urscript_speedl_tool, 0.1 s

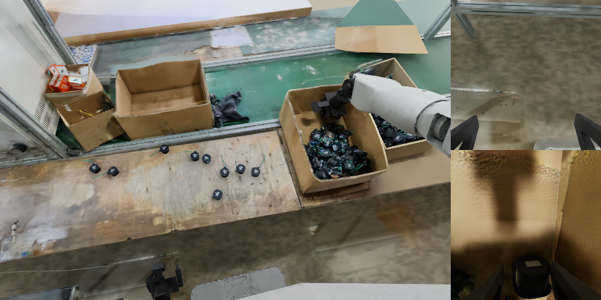R 433 772 650, -12 96 25, -21 -27 94, 42. L -255 1052 42, -15 72 68, 98 0 21, 89. Base. Head -12 58. Camera 837, -1 86 51, 100 1 0

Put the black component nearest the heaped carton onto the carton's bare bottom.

speedl(in_tool([0.020, -0.009, -0.135, 0.10, 0.09, 0.11]), a=5) # right
rq_move(137) # right
speedl(in_tool([0.000, 0.000, 0.000, 0.00, 0.00, 0.00]), a=5) # left
rq_move(3) # left
set_base([0.000, 0.000, 0.00])
set_head([0.00, 0.00])
